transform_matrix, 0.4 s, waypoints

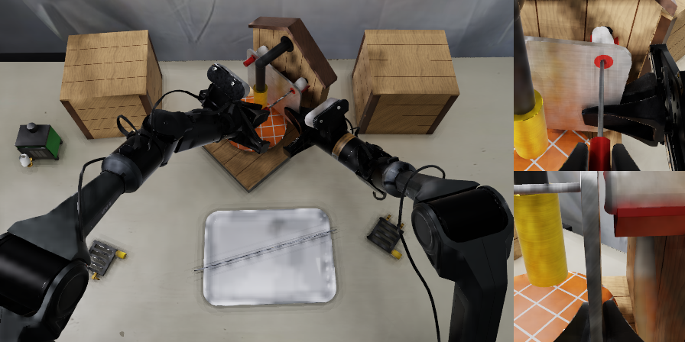R 501 -61 129, 72 66 -20, 67 -74 0, 4. L 446 5 203, 53 -66 -53, -74 -67 9, 10. Camera 4 6 852, 45 0 -89, 0 -100 -1
right matrix: 0.146 0.673 0.725 0.501 0.129 -0.739 0.661 -0.061 0.981 -0.003 -0.195 0.129; gripper: 0.004
left matrix: 0.411 -0.740 0.532 0.446 -0.341 -0.666 -0.663 0.005 0.845 0.091 -0.526 0.203; gripper: 0.010

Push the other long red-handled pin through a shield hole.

right matrix: 0.146 0.674 0.724 0.500 0.130 -0.739 0.661 -0.061 0.981 -0.003 -0.196 0.128; gripper: 0.000
left matrix: 0.412 -0.738 0.534 0.449 -0.342 -0.668 -0.661 -0.002 0.845 0.090 -0.528 0.202; gripper: 0.000
